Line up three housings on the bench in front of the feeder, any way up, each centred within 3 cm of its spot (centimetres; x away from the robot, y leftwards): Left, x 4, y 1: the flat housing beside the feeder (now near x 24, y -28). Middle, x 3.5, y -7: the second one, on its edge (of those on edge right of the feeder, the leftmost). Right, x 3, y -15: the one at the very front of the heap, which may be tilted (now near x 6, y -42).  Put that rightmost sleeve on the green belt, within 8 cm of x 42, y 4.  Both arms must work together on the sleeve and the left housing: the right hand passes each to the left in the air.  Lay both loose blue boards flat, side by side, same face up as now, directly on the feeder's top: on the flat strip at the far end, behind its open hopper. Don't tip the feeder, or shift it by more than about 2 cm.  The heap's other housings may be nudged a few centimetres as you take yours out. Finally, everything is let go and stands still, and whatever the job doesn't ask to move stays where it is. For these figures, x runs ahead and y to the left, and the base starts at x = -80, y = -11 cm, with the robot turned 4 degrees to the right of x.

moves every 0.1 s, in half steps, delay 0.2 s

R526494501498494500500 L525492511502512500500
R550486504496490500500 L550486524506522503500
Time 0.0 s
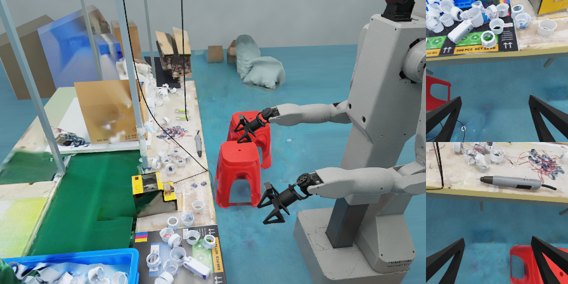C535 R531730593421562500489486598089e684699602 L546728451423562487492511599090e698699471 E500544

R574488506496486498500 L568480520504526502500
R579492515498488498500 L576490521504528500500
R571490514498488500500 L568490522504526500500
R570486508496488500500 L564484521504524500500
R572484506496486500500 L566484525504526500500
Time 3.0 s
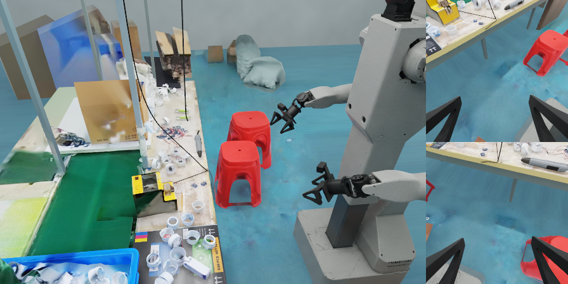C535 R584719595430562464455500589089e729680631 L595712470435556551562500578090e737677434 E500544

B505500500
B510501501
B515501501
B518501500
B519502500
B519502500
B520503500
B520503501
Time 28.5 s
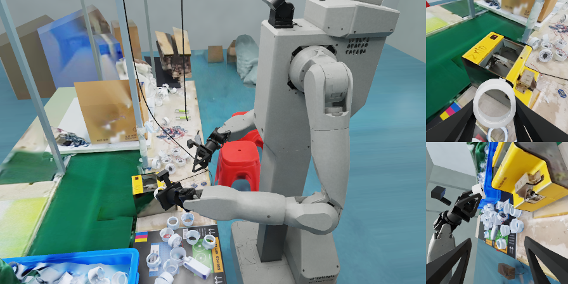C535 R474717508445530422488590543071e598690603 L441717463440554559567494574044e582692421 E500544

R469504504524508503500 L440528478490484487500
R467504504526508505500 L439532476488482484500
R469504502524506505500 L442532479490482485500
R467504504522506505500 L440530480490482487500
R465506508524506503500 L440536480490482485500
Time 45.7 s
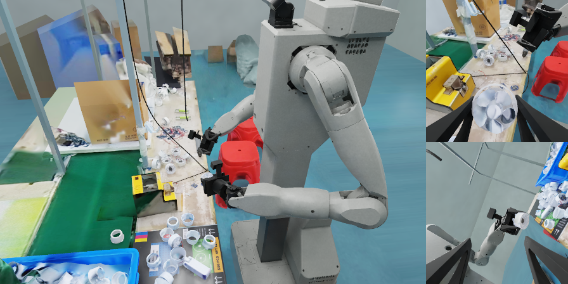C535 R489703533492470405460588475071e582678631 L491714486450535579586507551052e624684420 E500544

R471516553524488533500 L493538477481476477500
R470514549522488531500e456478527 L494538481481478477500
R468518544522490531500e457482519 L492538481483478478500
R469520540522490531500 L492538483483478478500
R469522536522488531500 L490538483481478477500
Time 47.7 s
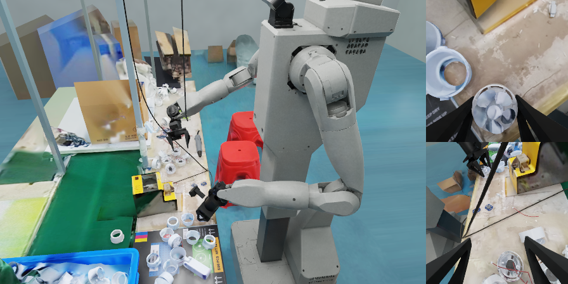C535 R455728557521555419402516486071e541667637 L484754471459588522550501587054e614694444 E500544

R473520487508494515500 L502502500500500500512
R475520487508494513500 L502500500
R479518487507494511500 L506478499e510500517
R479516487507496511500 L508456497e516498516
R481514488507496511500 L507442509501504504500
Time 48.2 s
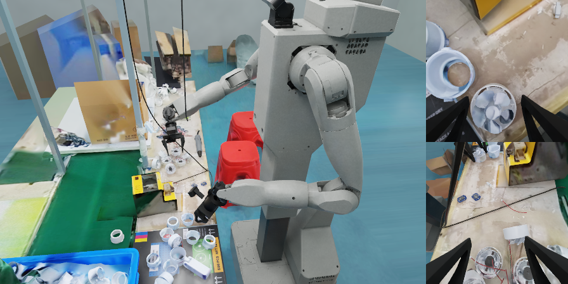C535 R449733556518563424402507482071e537668634 L485754472460589523551500586069e614695445 E500544

R483516490505496509500 L509442523505510507500
R489510491 L509458543505520507494
R497504494 L505472559505526509494
R501502496 L502488545505520507488e499502510
R502504498 L497492540505518507488e494504519
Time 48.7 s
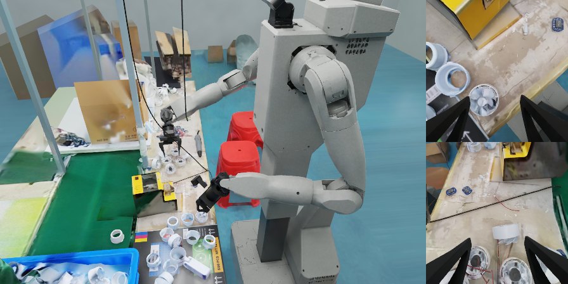C535 R446735554516566427402502480071e534669632 L488742481459586531561500580062e616694445 E500544

R502504498 L489492553505520509491
R502504498 L499494570507524505500
R502504498 L496496562505524505500
R502504498 L491498555503526506500e473508505
L491498555503526506500e472508511
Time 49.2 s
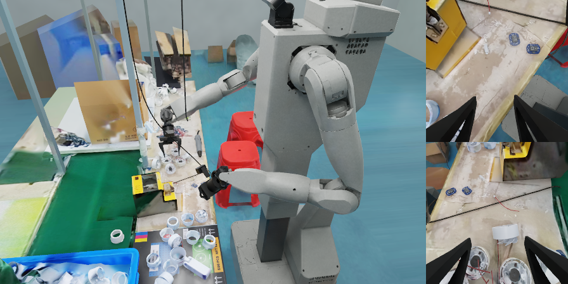C535 R446735554516566427402502480071e534669632 L488741495462582543575499567049e614695445 E500544

L492498563503524504500
L495498568506522503500
L491498553503520504500
L491498539502516502500
L492502531502512502500e478506513
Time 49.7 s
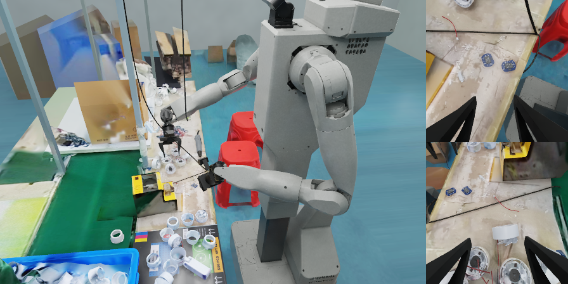C535 R446735554516566427402502480071e534669632 L488741511471579553587500549049e607696446 E500544

L493500525502510502500e486504518
L495500526502508502500
L497502522502506500500
L498504518502506500500
L494500513502506502500
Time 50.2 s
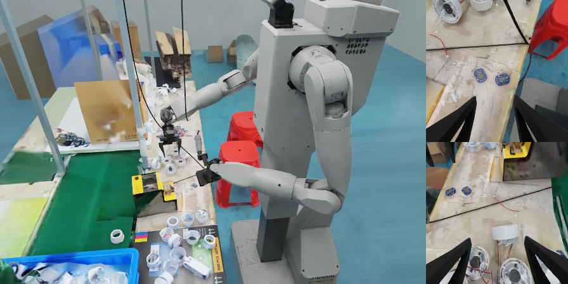C535 R446735554516566427402502480071e534669632 L488742517475579556591500541049e603697447 E500544

L494498515
L498500516500506500500
L498500512
L496498503e499502510
L496500499e503500510
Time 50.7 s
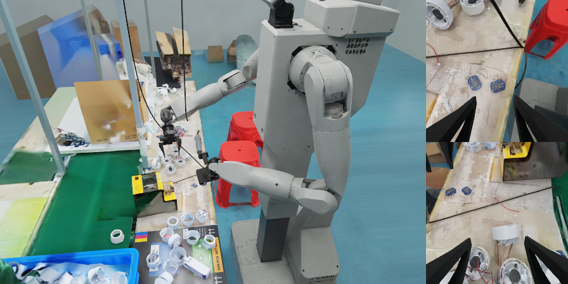C535 R446735554516566427402502480071e534669632 L488742521478578558593500537049e601698448 E500544

hold
hold
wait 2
R495514491500498502500 L499520508
R492528485501496504500 L500538516502502500500
R491540475501494506500 L501554520
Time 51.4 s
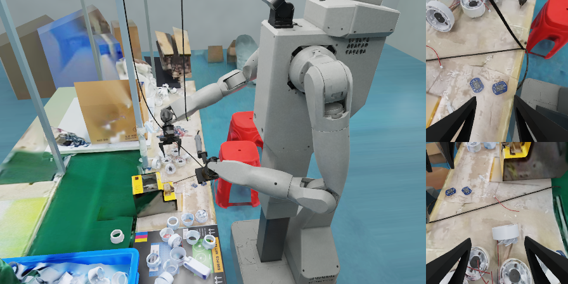C535 R445736554516566427402501479071e533670630 L486742521477578558593501536049e600698450 E500544

R488540466497492506500 L501558522502504500500
R490536470498494504500 L499548520
R491532475 L500538516
R494524481500500502500 L495522509
R500500500 L500500500500500500500 B500500500
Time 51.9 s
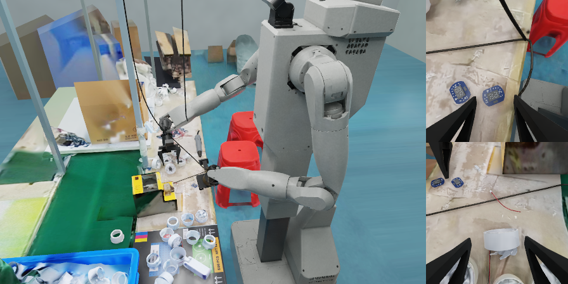C535 R444746548518567428403497474071e531673624 L488755524479578559594500534049e600698453 E500544

R500500500 L500500500500500500500
L499496504
L498498504
hold
hold
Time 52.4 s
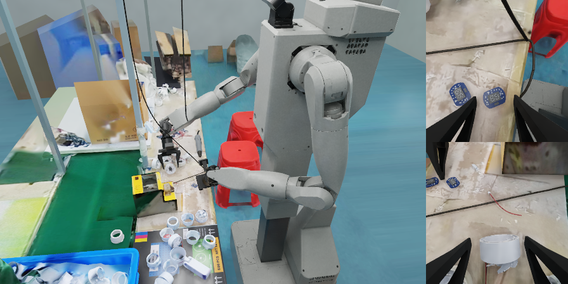C535 R444748546517567428403497474071e530675622 L487755525478578559594500534049e599699454 E500544

hold
R498504500 L498498504
R499508496 L495498507
R497512496 L495502509
R495510493 L493504509
R495506491500500500494 L495506505
R501504494500500500494 L498506502
R502504498500500500488 L500506500
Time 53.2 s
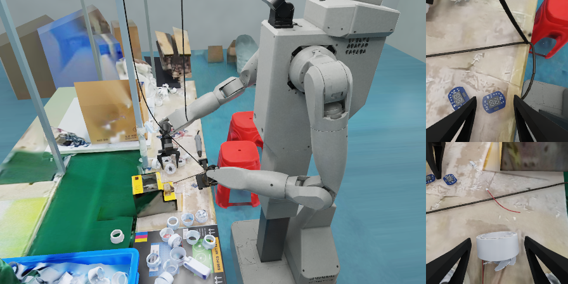C535 R443750546517567428403497475069e529675621 L486755526478577559594500534049e599699454 E500544

R500500498500500500488 L500506500
R500500498500500500488 L500506500502498500494
R500500498500500500488 L500506500502498500494
R500500498500500500488 L502506500500500498488
R500500498500500500488 L500504500498500498488
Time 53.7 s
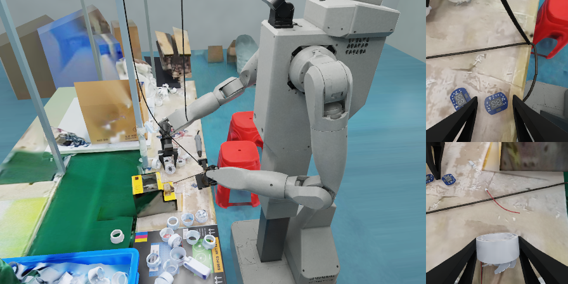C535 R443750546517567428403497475052e529675620 L485755526477577560594501534042e598699455 E500544

R500500498500500500494 L502504500498500498488
R500500498500500500494 L506502503500500498488
R500500498500500500494 L508502503500500498494
R500500500500500500504 L508502503500500498494
R500482512 L506502503500500498494
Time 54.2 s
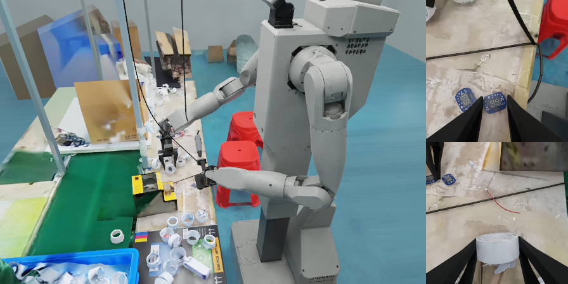C535 R443750546517567428403497475052e530675621 L484755526476577559594502535032e598699455 E500544

R503464525 L508502503500500498504
R516448536 L506502503
R521444555502504500500 L506502503
R520460551 L506502503
R537468543502506498500 L508488497
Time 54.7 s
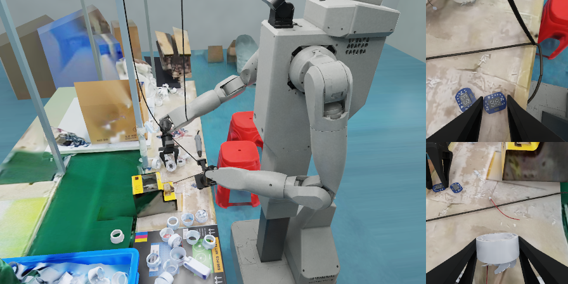C535 R445741548516567427403496474052e532672626 L484755526476577559594502535032e598699455 E500544

R548462536502508498500 L509474493
R560462532500506498500 L509466491
R569464531502508498500 L491444479
R555476527502508496500 L488460480
R559470528502510498500 L479448477499496504500
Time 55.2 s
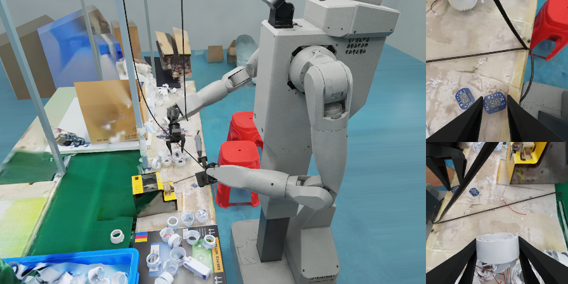C535 R455732556511567427402496481052e542665640 L486749525478577560594499535032e599699454 E500544

R544474522502508498500 L484466482
R558466503500508498500 L472456480500494502500
R569474499502514498500 L463452477500492500500
R577476494502514498500 L453442472500492502500
R577484480502512496500 L443436472501492504500
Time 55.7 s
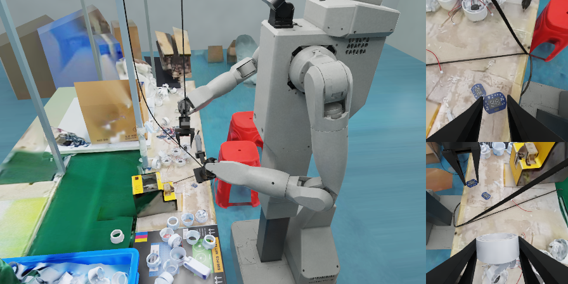C535 R466724558503567426400495492052e553657651 L482741521476577559592499539031e597699452 E500544

R565488466501514496500 L443442474501492504500
R560490455501514496500e542500505 L443446470500490502500
R540494471500508498500e528504500 L466464483500494502500
R532500458498508498500 L462462485502494502500e478502517
R527508445500512498500 L450458477502490502500e471502524
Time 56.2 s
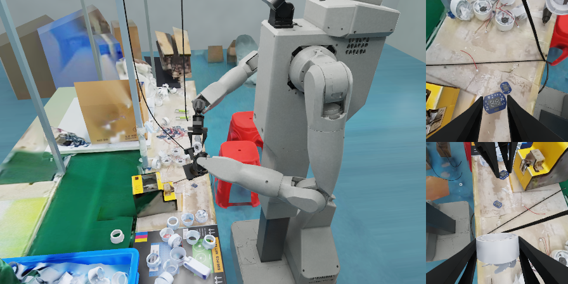C535 R480720551494569427400497504052e563653655 L469728514470577557589501545031e588699451 E500544

R532504425498512500500 L441452474502488502500
R525498445496506499500 L460466485500494502500
R518506452498506498500 L456468480500494502500
R511514443500508498500 L449470473500492500500e465500524
R509514429498510500500 L440466468500488500500e457498533
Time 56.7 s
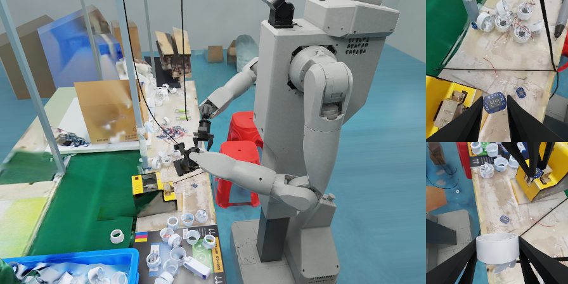C535 R486722538490568428401498512052e567660651 L460720510466576555586502550031e581699454 E500544

R503500442496506501500 L458472484502492502500
R509504443496506499500 L457472488502494502500
R504512438500508500500 L448474477500492500500
R499516429500508502500 L438474468500488500500e452494526
R495504445496506501500 L453476476500492502500e466496532
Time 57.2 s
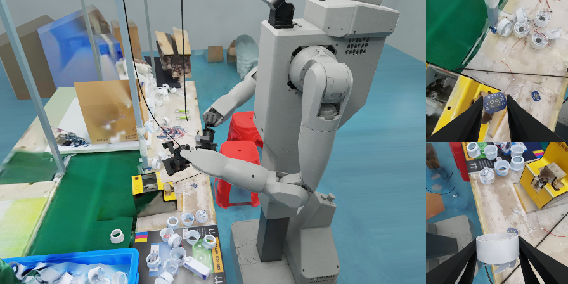C535 R488727526484570430402497519052e569669642 L449716504463577552582501557031e573699458 E500544

R501510446496506499500 L452478484502492502500
R500522441500508500500 L449482489502492500500
R497526433500508500500 L437486474502488500500
R497508445 L455486476500492500500
R499510445496504498500 L451484475500492502500
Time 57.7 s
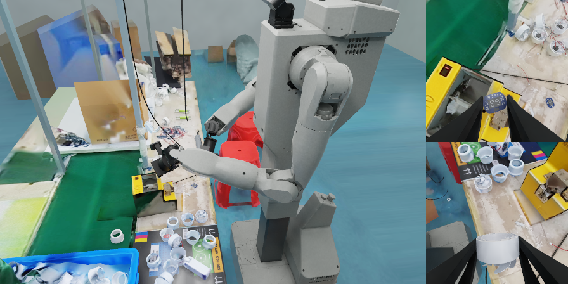C535 R487731509479568430403497526052e570680629 L434712496458577548576501565031e563697463 E500544

R495518445500506500500 L447490477500490500500e457488519
R489520448502508500500 L443494474500490500500e455486522
R493512449 L452492482500492500500
R498504466 L471490490
R497506475498502500500 L477492491
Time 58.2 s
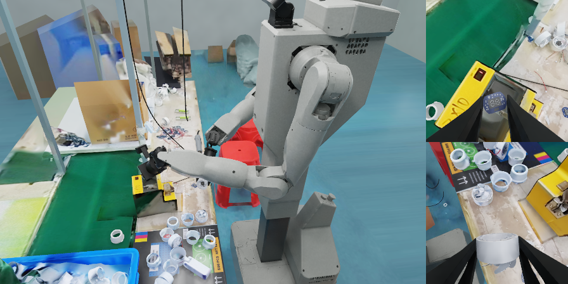C535 R486735498476568431405497530052e569686620 L424711492456577546572500570031e555695465 E500544

R497510479 L475496487500496500500
R497512479 L476500485
R495506479500502500500 L479498489500496502500
R494502483e505510478 L483496494500496502500
R500506484 L483494494
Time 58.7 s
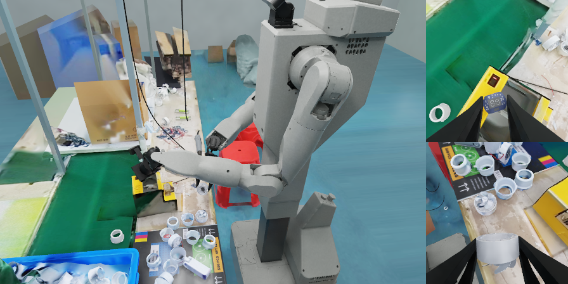C535 R486737493475568431405497531052e569689614 L419712489455577545570500571031e550693466 E500544

R502506484500502498500 L485496492500496500500
R500506486 L483494488
R499506490 L487494492
R499504496 L490496497
L494496497
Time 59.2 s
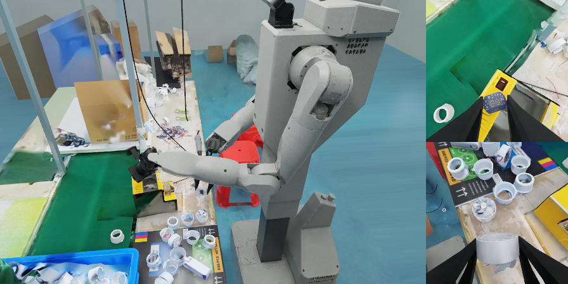C535 R486738490475568431405497532052e569691610 L416711488454577544569500573031e548692466 E500544

L498496498
L499494496
L499494496
L499496496
L498496498
L499496496
L499496496
L498496498
L498496498
L498496498
hold
R499520496500502500500 L498506498
R497540490498504500500 L498512498500496500500
R498550486 L498516500
R502550482498502500500 L501520504
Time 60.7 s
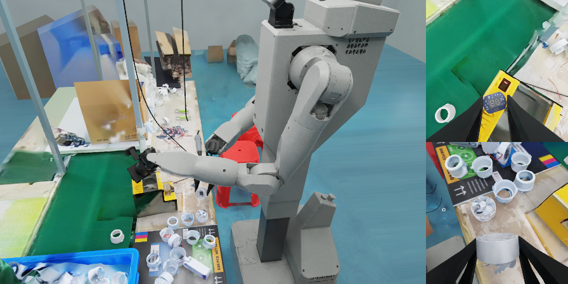C535 R484743489473568432406497534052e570692608 L415712487452577542567501574031e547692467 E500544

R500536488 L503518504
R499524492 L502516500
R499510496 L502514500
R499502496 L502512500
R500502498500500500518 L502508502
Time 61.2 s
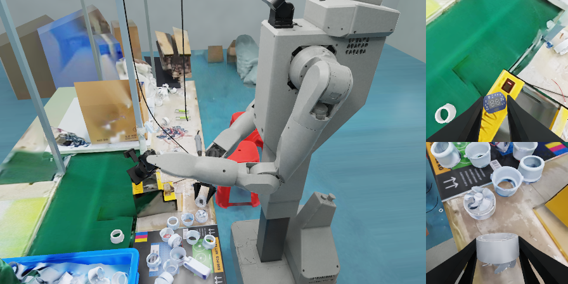C535 R484750487473568432406498535052e570693605 L415714487452577542567501574031e547692468 E500544

R500502498500500500518 L502506502
R502502498500500500512
hold
hold
hold
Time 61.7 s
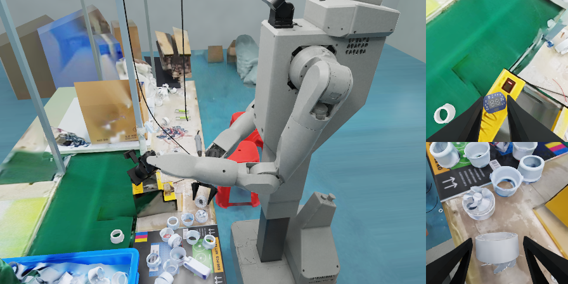C535 R484750488473568432406498535068e570693604 L415715487452577542567501574031e547692468 E500544

hold
L500500500500500500514
L500500500500500500511
L500500500500500500507
hold
hold
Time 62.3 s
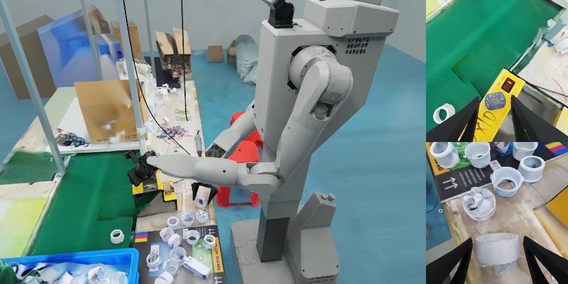C535 R484750487473568432406497535068e570693604 L415715487452577542567501574042e548692468 E500544

hold
R501478504
R503456508
R507436525498506500500 L502480502
R509432541498510500500 L504462502
R512454566499518496500 L521458509500508502508
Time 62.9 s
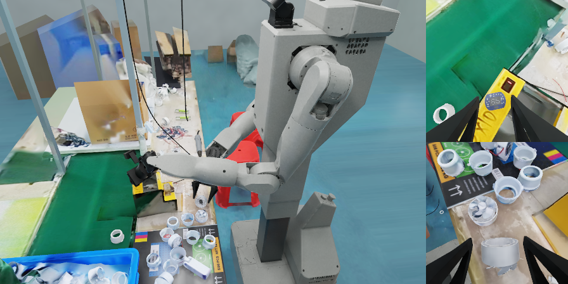C535 R485740487471566431407497537068e574692606 L415714488453577542567500574042e548692467 E500544

R513468570499522494500 L540466521498516502508
R516480561497520492500 L541478513496516499505
R517484559497520492500 L549496512496518499500
R512482566497524492500 L554504517496520499500
R512484564495522493500 L556506521496520499500
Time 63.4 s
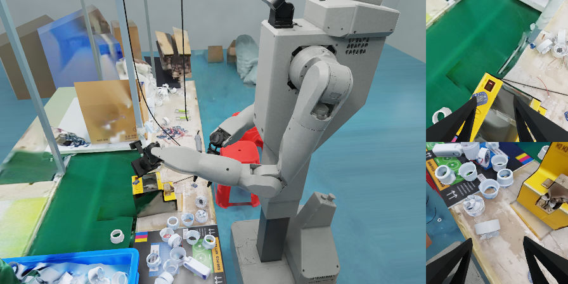C535 R485732503461566436416502554068e586689612 L424707493458577548576501565048e552694463 E500544

R512486566495524493500 L557508524496522499500
R509486570495526491500 L559510524496524499500
R508488560495524491500 L552512519496520499500e529508494
R507490557495524491500 L552518521496520499500e530508500
R502488561495528491500 L555522527498522500500
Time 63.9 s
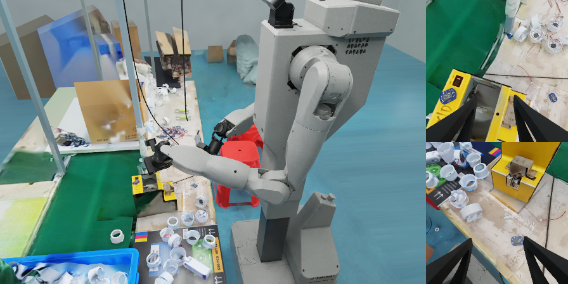C535 R484728522450567444430508571068e600685614 L438710499468579553587503549048e559696458 E500544

R506488549495522493500 L547518524498518498500
R503496553495524491500 L550524523498518498500
R496494564493528491500 L552528521496522499500
R494492550495524495500e532492488 L542522516498518500500
R498498546495524493500e528494485 L544528520498518498500
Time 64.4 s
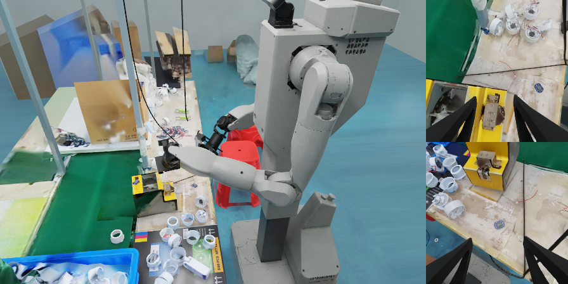C535 R483725536443567453447514584068e610683610 L448714505477580556594503535048e564697456 E500544

R495500554493528491500 L548532522498522498500e518502468
R490498549497522494500 L538526515496516499500e511500465
R490504543495524493500 L535534509496516499500
R488506549491528491500 L535540509496518499500
R487504541495524493500e509504479 L529530510498512498500
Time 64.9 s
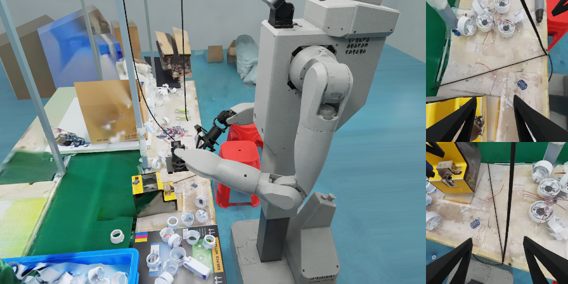C535 R480725548438569463466519592068e617683604 L458721511487580558598502519048e568698452 E500544

R483508540495524493500e498506482 L532534514498512498500
R477514550493528491500 L536538517498516498500e507498477
R480512546499522496500 L527530510498512498500e501498474
R475512535497524496500 L526532505496512499500
R474518533491528493500e481518463 L524534505496514499500
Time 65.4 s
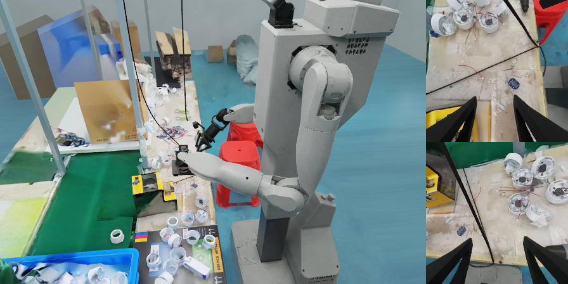C535 R475727563434572478493523597068e618685595 L468730516496581559600500506048e571698449 E500544

R476516531495522493500e480514485 L519526509498510500500
R472512527496516498500 L515522506498508500500
R472514533497518496500 L514518504498506500500
R471516535497522496500 L512516504498506500500
R478512515496516498500e478510497 L512516504e496498483
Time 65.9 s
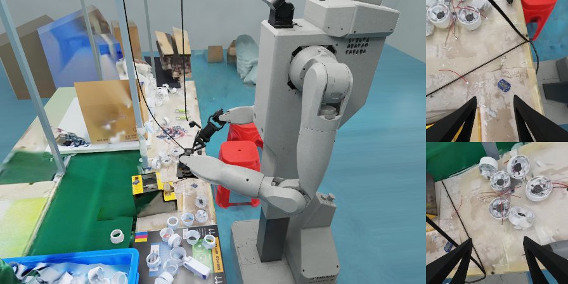C535 R470732571435575487511527596068e614689588 L471735517500581558600501498048e572698447 E500544

R485510506496512498500e482504518 L508514503498504500500e494496483
R485508510498508498500 L508514497498504498500
R485506522500508498500 L502508496498504500500
R484504516498508500500e484502518 L502506500
R487504510498506500500e485500526 L504508501498504500500
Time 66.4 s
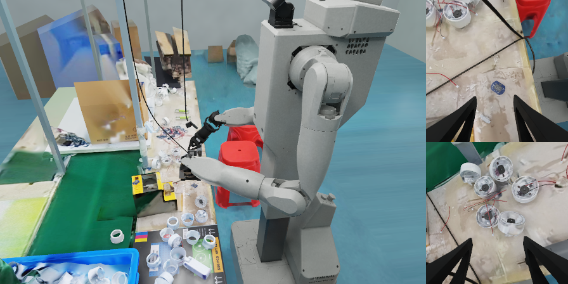C535 R467735573436576492523529593068e610691586 L474739519503582557600500494048e572698445 E500544

R488506513500506498500 L506510501
R488504515500506498500 L506508501
R491500507e490500515 L502504498
R496500501e495498520
R497500506
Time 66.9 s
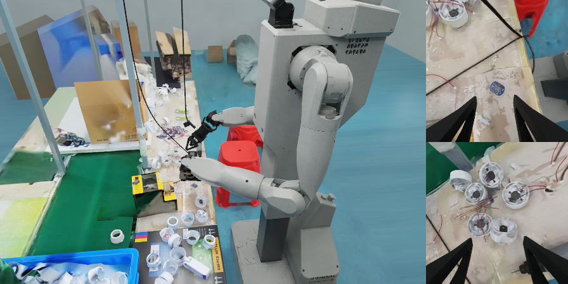C535 R464736575436577495529530591068e607692588 L474740519504582557600500493048e572697445 E500544

R497500506
hold
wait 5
R494518501500498500500 L501516504
R488538502498494498500 L501532508
R484552500498492498500 L502548512
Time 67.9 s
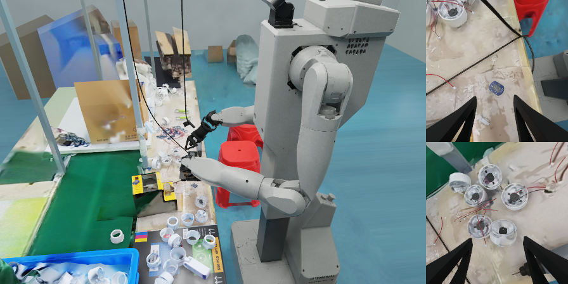C535 R464737576436577495529530591068e606692590 L475741519504582557600500492048e572698445 E500544

R480550501498494498500e469500540 L502550514
R480542495e469500534 L502542518
R482536498 L502534516
R484524498 L500524512
R487520494 L501518510
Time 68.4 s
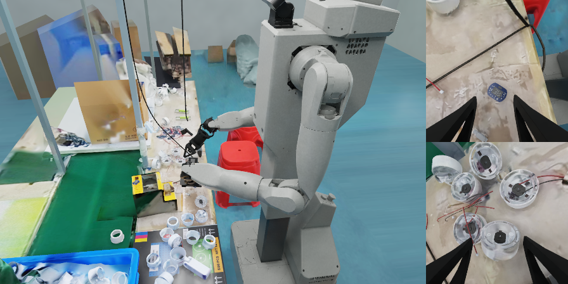C535 R460750576438578491526531592068e600692596 L474752521504582557600500493048e572698448 E500544

R495512493500498500494 L501512508
R501510494500498498494 L499510508
R504506497500498498488 L499508506
R506506499500498498488e498496514 L499506506
R506508499500500498488e498496512 L499504506
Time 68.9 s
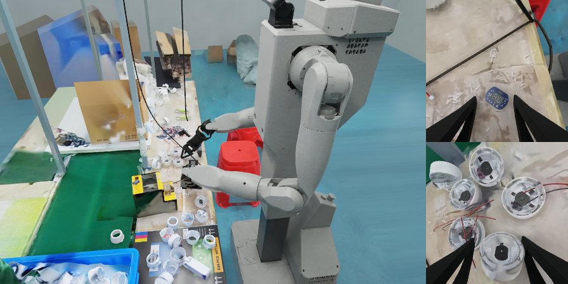C535 R457750575436577490525532591055e598692596 L475755522504582557600500493048e572698449 E500544

R506508503502500496488 L499504504
R512488504500500498494 L499504504500500500494
R520466503500500498488 L499504504500500500494
R535450492500496498494 L501504504500500500488
R540438485500494500494 L503502504500500500488
